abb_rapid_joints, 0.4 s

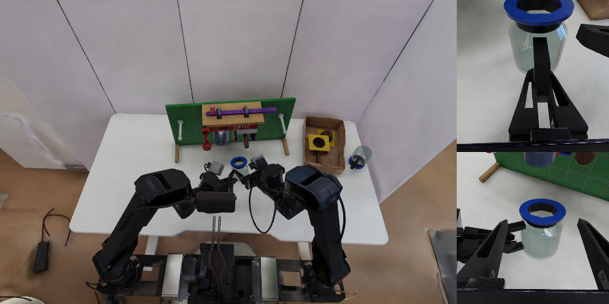R joints 35 119 -22 -76 2 3, 352 -83 132, 76 55 -36, 57 -82 -4, 80. L joints -51 132 -39 -68 10 -25, 330 -31 76, 68 -59 -44, -49 -81 32, 13. Camera -170 -31 992, 57 2 -82, 3 -100 0
T_ROB_R: MoveAbsJ [34.8,118.9,-21.8,-76.4,1.7,2.6], vmax, fine, tool0;
T_ROB_R: g_MoveTo 80.4;
T_ROB_L: MoveAbsJ [-50.5,132.0,-39.3,-68.0,9.8,-25.0], vmax, fine, tool0;
T_ROB_L: g_MoveTo 12.9;

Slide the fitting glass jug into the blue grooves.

T_ROB_R: MoveAbsJ [34.1,118.3,-21.6,-75.6,1.6,2.9], vmax, fine, tool0;
T_ROB_R: g_MoveTo 94.0;
T_ROB_L: g_MoveTo 0.0;
